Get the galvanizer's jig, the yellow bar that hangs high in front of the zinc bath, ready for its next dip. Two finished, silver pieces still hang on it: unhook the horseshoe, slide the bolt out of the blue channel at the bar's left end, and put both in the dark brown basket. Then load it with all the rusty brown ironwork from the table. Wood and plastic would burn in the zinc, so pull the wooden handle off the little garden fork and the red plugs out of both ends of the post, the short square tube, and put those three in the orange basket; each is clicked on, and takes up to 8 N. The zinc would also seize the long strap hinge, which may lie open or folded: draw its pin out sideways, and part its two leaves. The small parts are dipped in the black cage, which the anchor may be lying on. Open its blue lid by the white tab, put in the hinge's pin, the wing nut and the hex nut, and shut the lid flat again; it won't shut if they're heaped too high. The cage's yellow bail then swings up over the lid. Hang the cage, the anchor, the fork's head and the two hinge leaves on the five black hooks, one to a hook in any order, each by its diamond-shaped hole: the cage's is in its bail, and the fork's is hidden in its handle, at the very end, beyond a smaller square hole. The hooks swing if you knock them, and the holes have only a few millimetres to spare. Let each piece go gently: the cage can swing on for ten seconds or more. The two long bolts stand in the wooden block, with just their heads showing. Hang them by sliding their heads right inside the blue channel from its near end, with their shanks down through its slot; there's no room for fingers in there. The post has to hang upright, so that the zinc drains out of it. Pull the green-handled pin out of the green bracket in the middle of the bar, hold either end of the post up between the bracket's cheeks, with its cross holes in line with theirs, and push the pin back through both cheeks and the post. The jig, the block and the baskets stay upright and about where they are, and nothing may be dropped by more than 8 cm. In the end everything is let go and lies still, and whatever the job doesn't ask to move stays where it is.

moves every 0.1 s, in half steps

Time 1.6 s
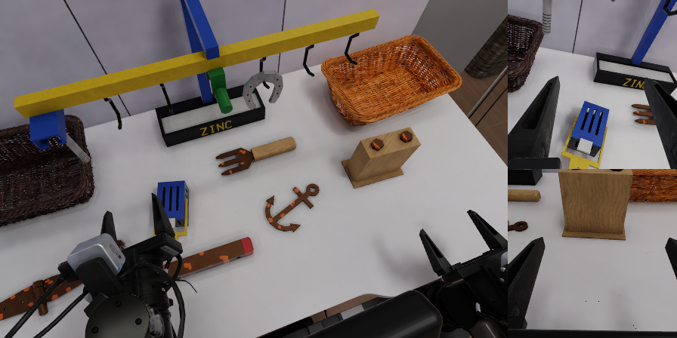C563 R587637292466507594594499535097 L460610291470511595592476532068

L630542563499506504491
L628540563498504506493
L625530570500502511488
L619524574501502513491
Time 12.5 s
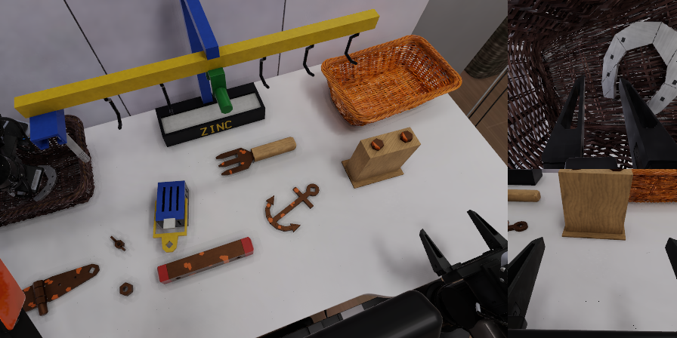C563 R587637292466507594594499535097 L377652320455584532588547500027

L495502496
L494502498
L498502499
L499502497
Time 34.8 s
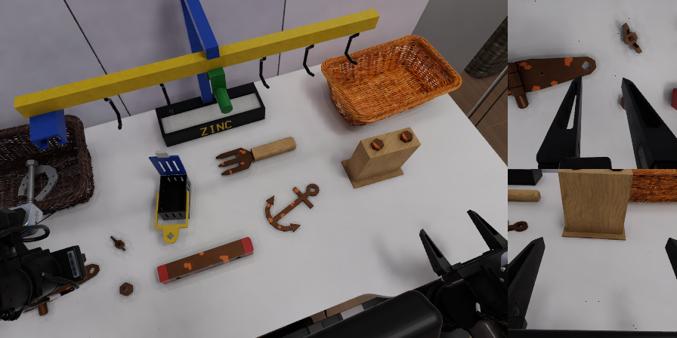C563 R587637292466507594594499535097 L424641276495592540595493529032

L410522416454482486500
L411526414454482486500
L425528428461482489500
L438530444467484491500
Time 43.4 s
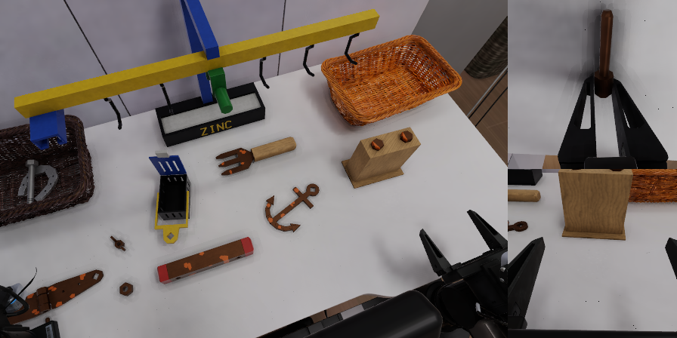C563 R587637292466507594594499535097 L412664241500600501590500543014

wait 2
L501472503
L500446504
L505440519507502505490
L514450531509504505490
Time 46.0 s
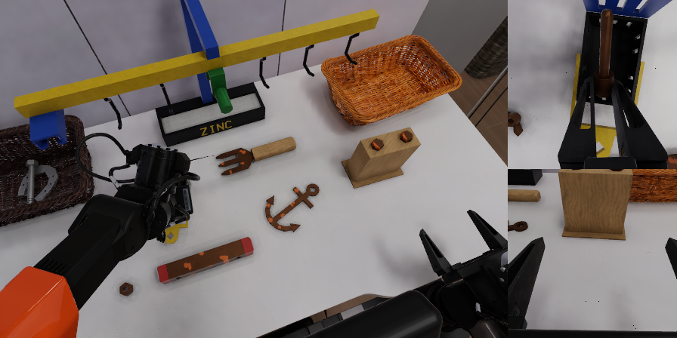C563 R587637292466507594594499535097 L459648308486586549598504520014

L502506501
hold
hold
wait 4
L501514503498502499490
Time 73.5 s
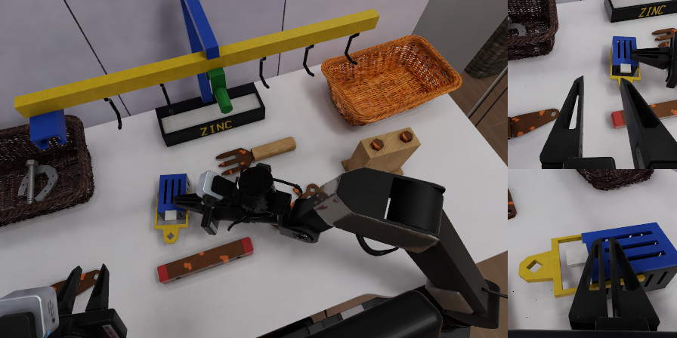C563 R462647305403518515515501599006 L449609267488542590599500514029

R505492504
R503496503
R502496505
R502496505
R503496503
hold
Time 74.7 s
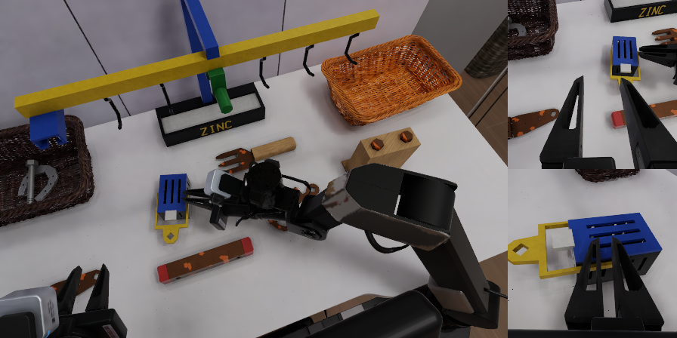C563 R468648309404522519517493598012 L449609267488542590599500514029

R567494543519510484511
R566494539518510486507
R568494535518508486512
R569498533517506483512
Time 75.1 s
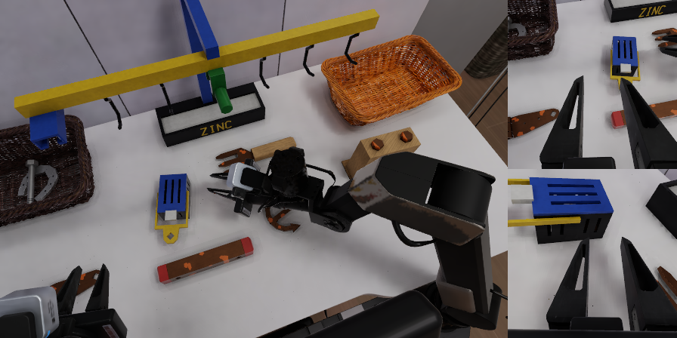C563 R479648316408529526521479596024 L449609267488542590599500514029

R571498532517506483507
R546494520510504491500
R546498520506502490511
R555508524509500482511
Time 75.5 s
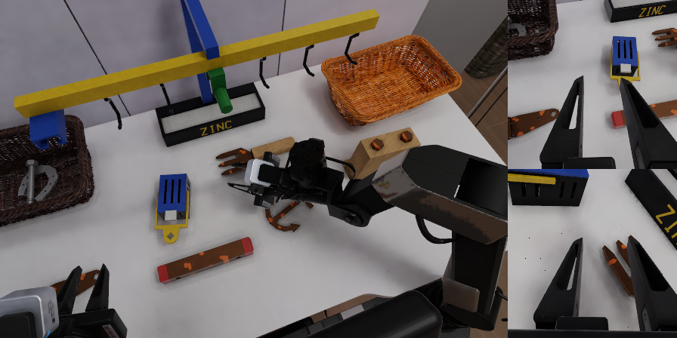C563 R491650321413537532520468593038 L449609267488542590599500514029

R571512532511502478507
R544502519504502489500
R537500521498498489507
R543508527496492483506
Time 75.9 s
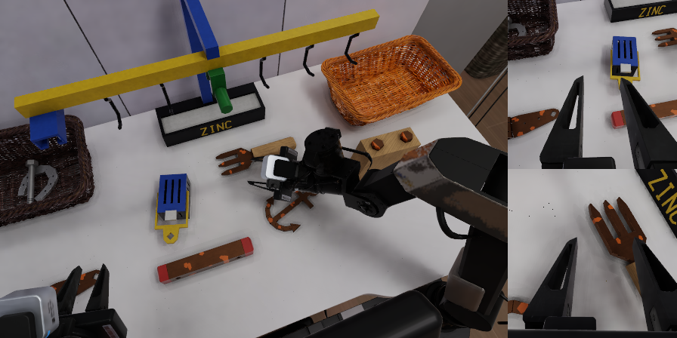C563 R501653325417547531514464592045 L449609267488542590599500514029

R539506532494496487505
R523498524496498494500
R521502523490492492505
R528508532484488487500
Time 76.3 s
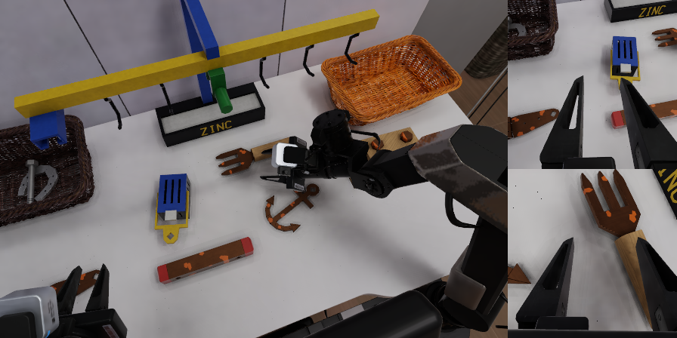C563 R507654330419555523506469595050 L449609267488542590599500514029

R535510548482490486500
R529512546484488487500
R527522541482488486500
R524522537483490489500
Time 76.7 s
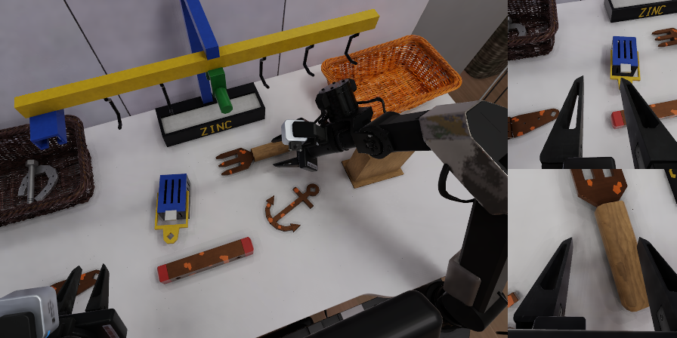C563 R513655337423563510495479598051 L449609267488542590599500514029

R514518525488494493500
R514514520489494496500
R513512516488492498500
R517510522488496498500
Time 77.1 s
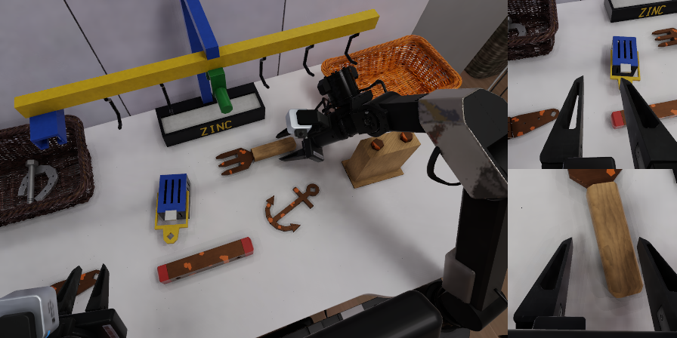C563 R516656341424565501490487599051 L449609267488542590599500514029

R511510515491496496500
R509508510492496499500
R509504510494496500500
R513506511492498499500
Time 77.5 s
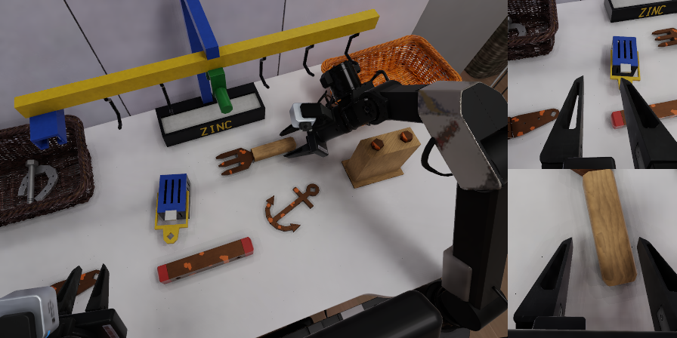C563 R518657343425566496487491599051 L449609267488542590599500514029

R510504513492498499500
R509504510494496500500
R504506506
R501506503
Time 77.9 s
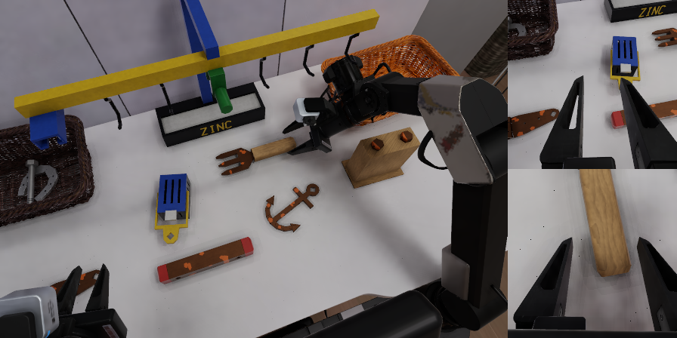C563 R520657344425566493486494599051 L449609267488542590599500514029

R499506502
hold
hold
hold
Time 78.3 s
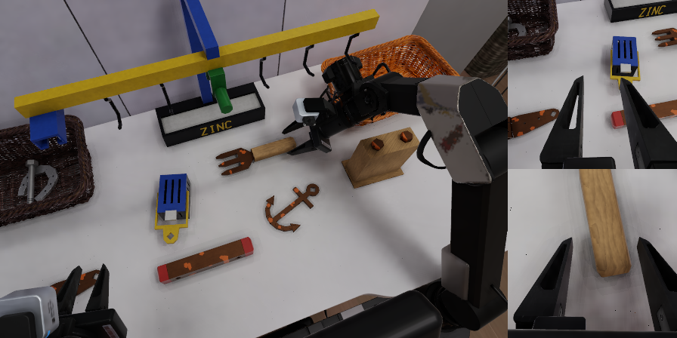C563 R520657344425566493486494599051 L449609267488542590599500514029

hold
hold
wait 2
R488510498
R477518498500502500500
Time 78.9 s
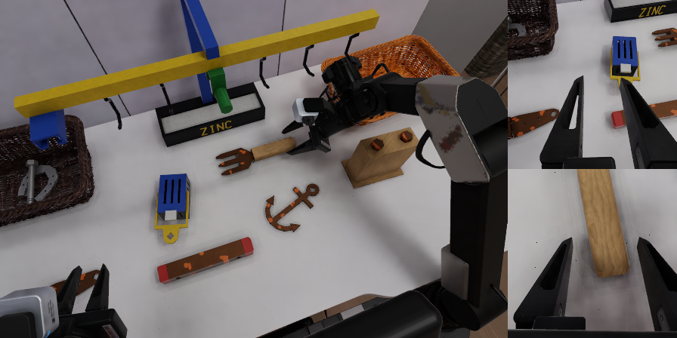C563 R519657345425565493486494599051 L449609267488542590599500514029

R475522497
R476522491
R485516494498500499500
R487514495
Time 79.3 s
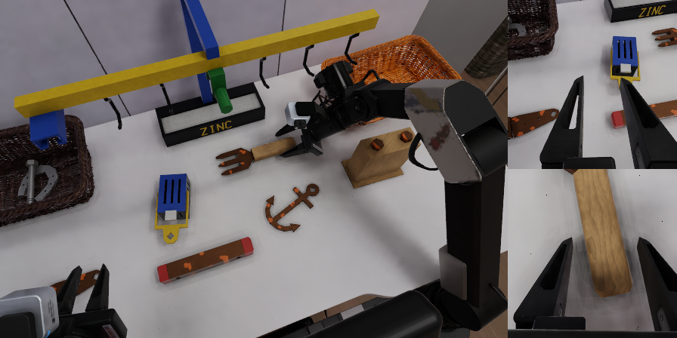C563 R516660345424565493487495599051 L449609267488542590599500514029

R487512495
R483514493
R483514493
R485514494
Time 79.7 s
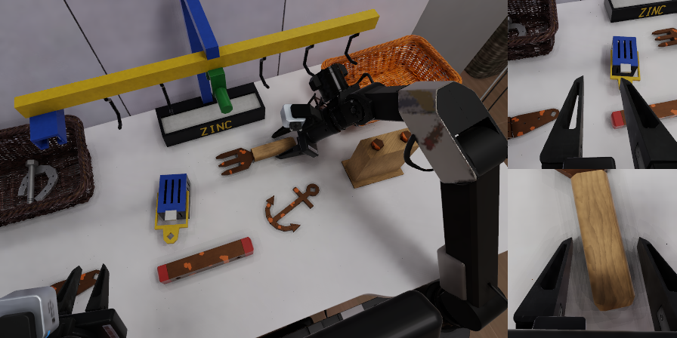C563 R514662344424565493487495599051 L449609267488542590599500514029

R491510495498500499460
R493506495498500499460
R495504496500500500461
R497504497501500498471
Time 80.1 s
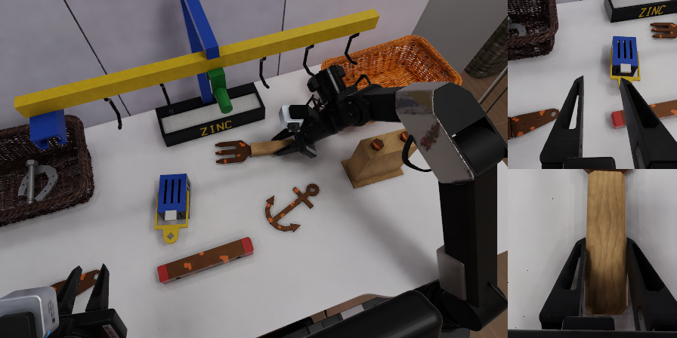C563 R513663344424564493487495599030 L449609267488542590599500514029

R498504495499500497471
R498504495501500498471
R497504497
R498504495
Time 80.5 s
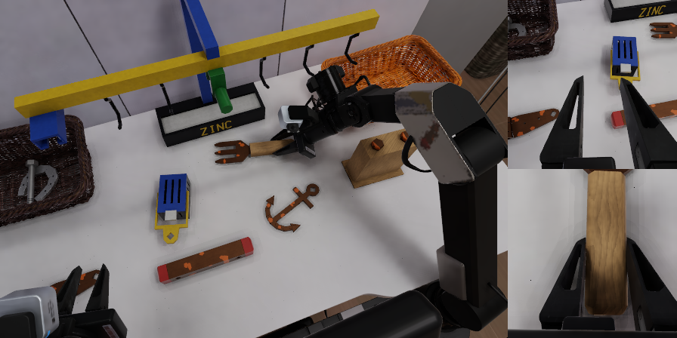C563 R512663344424565494487494599030 L449609267488542590599500514029

R500504496
R501504496
hold
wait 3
R499482487495508496490 L522498521500508504500
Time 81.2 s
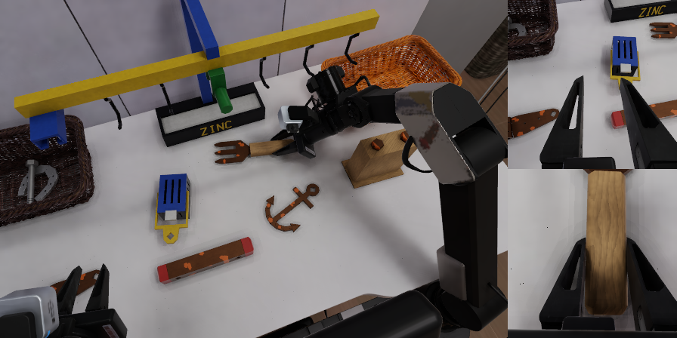C563 R512663344424565494487494599030 L449609267488542590599500514029

R496462477494518493490 L542494542503518510500
R494464472498516499490 L566494568503528514507
R490470477503512508490 L575500583504532519507
R498464471499518513490 L580506591506534524509
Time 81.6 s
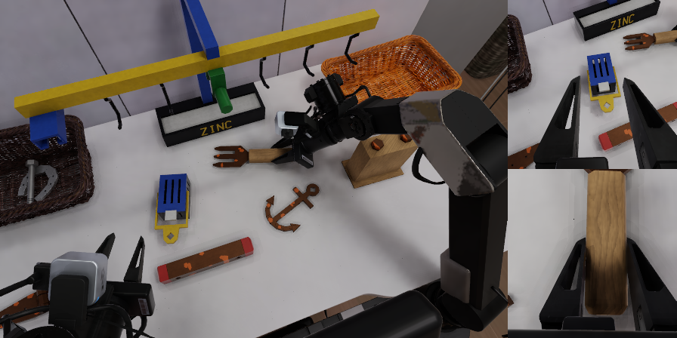C563 R512662338427568500501502600030 L462606279503537593599511492035

R505452459492526514490 L580508593508534524506
R519436434483534517490 L579512595511534526509
R529424421477540521490 L579516595515534527506
R538418418473540524490 L579524595518536531509
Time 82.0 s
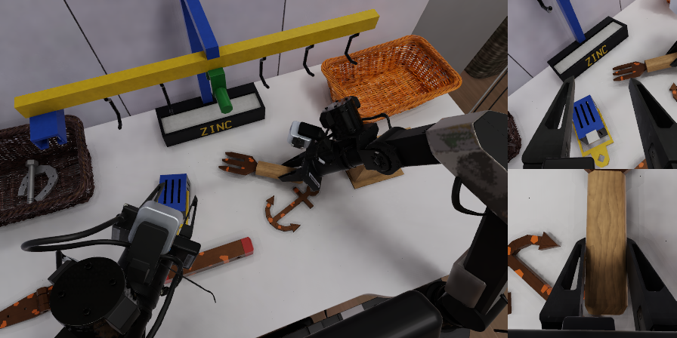C563 R516659326425566506525520595030 L476605293520528594592529472044

R540416423475538527490 L578528597522536532507
R534416445473532526490 L573534593526534534510
R528418461470526527490 L568542589527534534507
R518414486463524529490 L561550580531532536510
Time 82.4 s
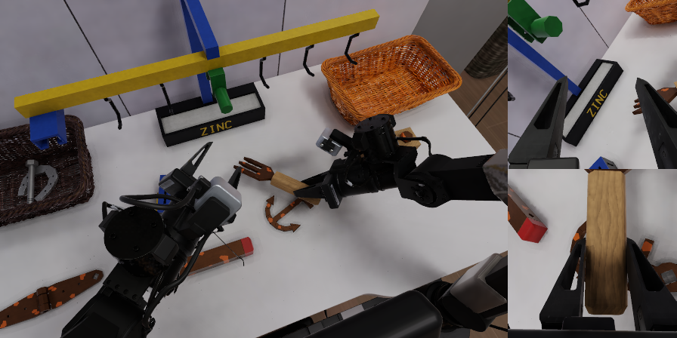C563 R524648311419558506543552573030 L493606309542513590569560459057

R518414498459524529490 L556554576534528535507
R517412511457524528490 L550560565534526535509
R516410515457522528490 L546562559536526533506
R515410527454522529490 L537566549539524532509
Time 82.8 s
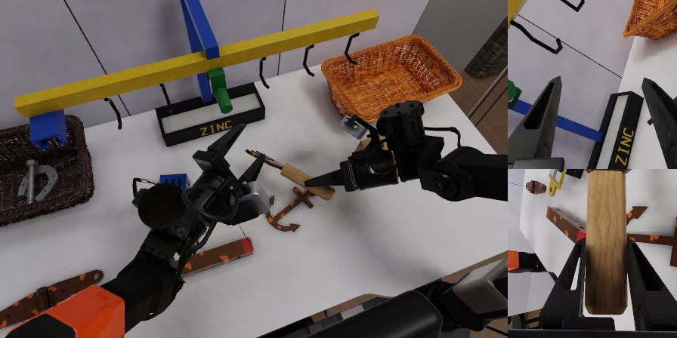C563 R527638310413549501544578544030 L502611318556501583547582467066

R516412536454520529490 L533568543539520532506
R517414550455518528490 L525566535530516527507
R517416556455516528490 L521558530526512521500
R514430553465514523490 L517538534516504513500
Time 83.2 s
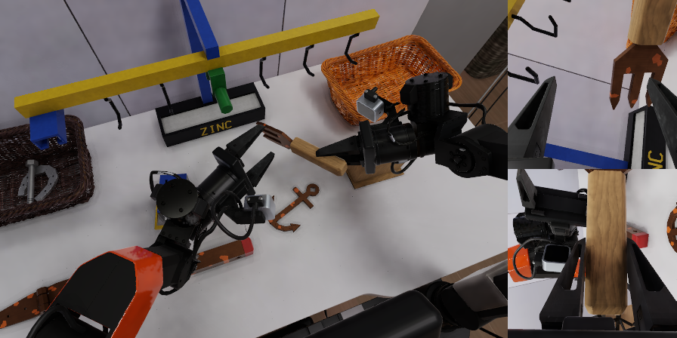C563 R530623318405532497532595500030 L509620324567492574526596487074

R513446544476510518490 L520524538508500507500
R507462526491506512490 L522512538
R504474517504502506490 L525506535501500503500
R503480510507500505490 L517504524
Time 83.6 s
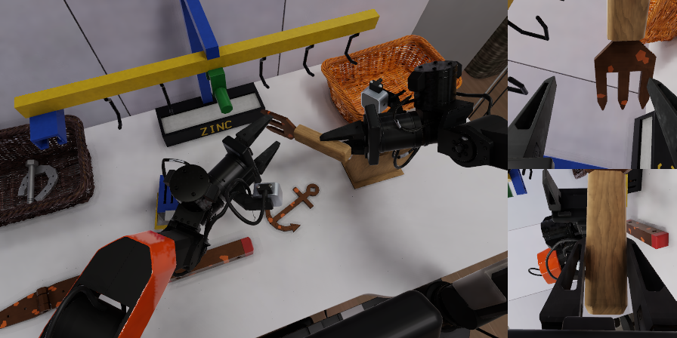C563 R531620321404528498528595489030 L512621330567491574524597490075

R503480510507500505490 L509504510
R503480508507500505490 L501506503
R503480508507500505490
R502486505507500505490
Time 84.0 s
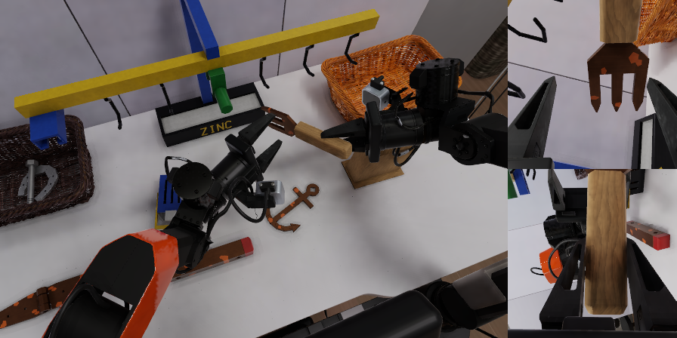C563 R531619322404526498526596490030 L513621331567491573524597490075

R501492503
R500496500
hold
hold
L510506513496496500500
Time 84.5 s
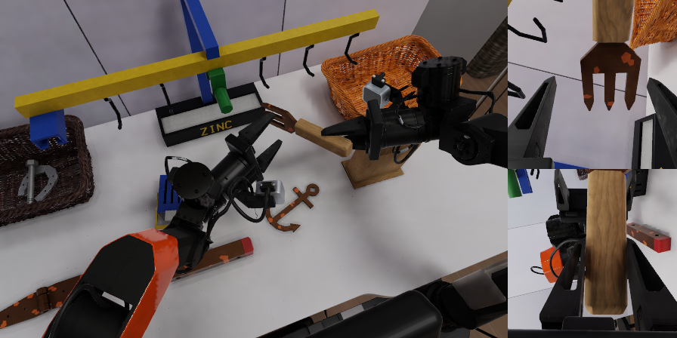C563 R531618322403525498525596492030 L513621332567492574524597490075

L518510520494492500500
L520508514494494500500
L520510510
L515506512496498499500
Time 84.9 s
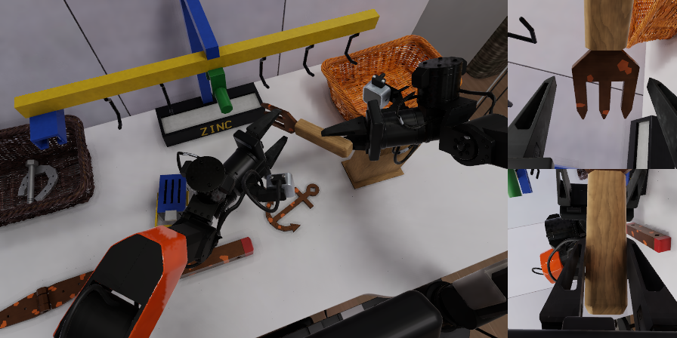C563 R531618322403525498525596492030 L516623335564494577524596488075

L512506513496496499500
L511506511
L513504510
L511502511
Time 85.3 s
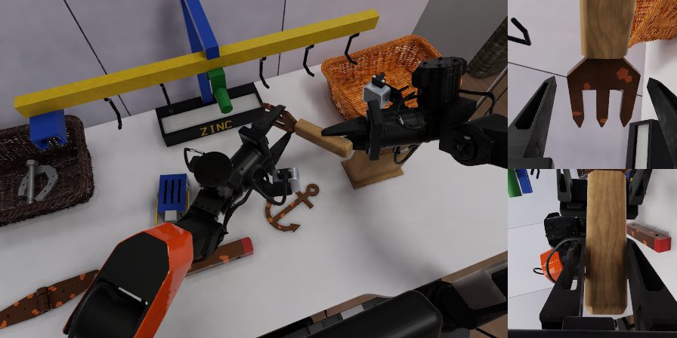C563 R531618322403525498525596492030 L518623337563495578524596487075

L513502511
L508502507
L505502504498500499460
L502502501498500499460
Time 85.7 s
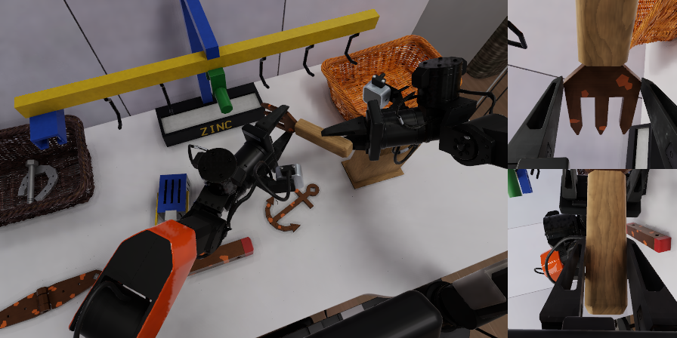C563 R531618322403525498525596492030 L519623338563495578524596487059

L500500500500500500460
L501502498500500500460
L501502498498500499460
L500500500500500500460
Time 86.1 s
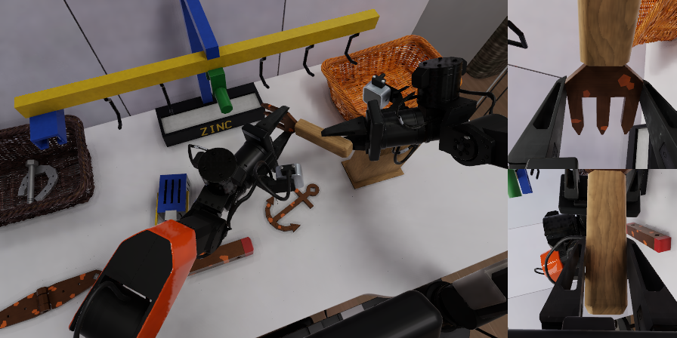C563 R531618322403525499525596492030 L519623338562495578524596487056

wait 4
R501498498 L492502505500496500490
R501498496 L482506512497494501490
R500496494498498499490 L474510518497490501490
R501496492 L471512519497490501490
R500496494 L469514520497490501490
R500496494499498502490 L463516522497488503490
